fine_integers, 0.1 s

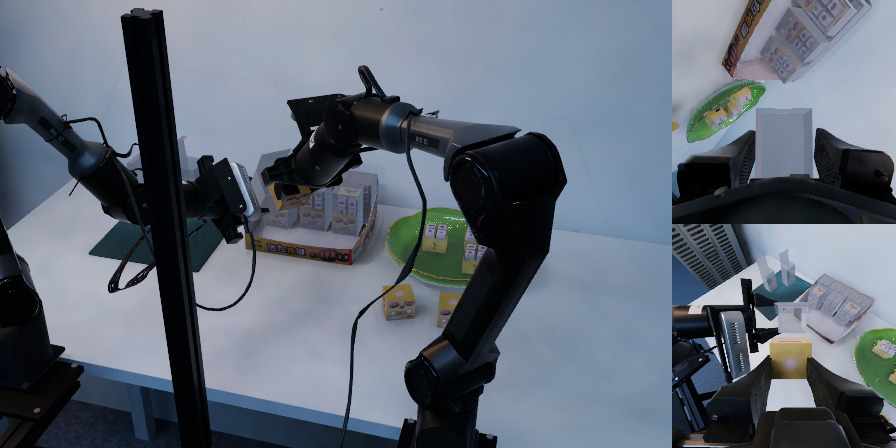R 237 -31 247, 44 51 -74, 71 -70 -7, 39. L 303 60 179, 81 -48 -34, 58 54 61, 47. Camera -732 -358 803, 82 23 -52, 26 -96 0
23699,-3069,24729,-24613,-9828,-9116,3896,30270,5953,17932,11217,15627,1162,4674

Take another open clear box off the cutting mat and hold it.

23704,-3069,24730,-24613,-9818,-9118,2890,29540,5074,18506,11395,15422,1043,3670
